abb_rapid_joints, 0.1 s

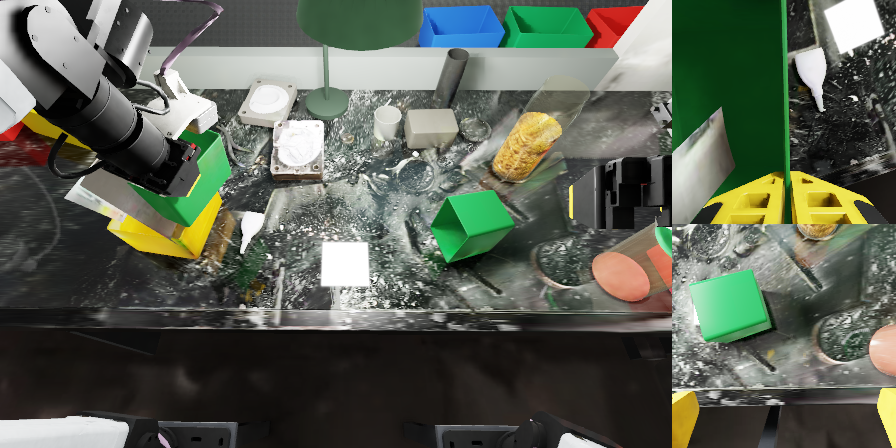R joints -22 70 80 -73 -11 -19, 257 -319 260, 47 1 -88, 0 -100 -1, 94. L joints -6 90 88 -73 0 17, 325 214 204, 25 -3 -97, -39 -92 -7, 2. Camera 59 -1 553, 50 1 -87, 1 -100 0
T_ROB_R: MoveAbsJ [-21.7,69.7,79.6,-73.4,-10.5,-18.7], vmax, fine, tool0;
T_ROB_R: g_MoveTo 93.9;
T_ROB_L: MoveAbsJ [-5.9,90.1,87.7,-73.1,0.3,17.4], vmax, fine, tool0;
T_ROB_L: g_MoveTo 2.4;

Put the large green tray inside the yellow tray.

T_ROB_R: g_MoveTo 94.4;
T_ROB_L: MoveAbsJ [-1.1,90.8,88.4,-72.5,0.0,14.7], vmax, fine, tool0;
T_ROB_L: g_MoveTo 0.0;
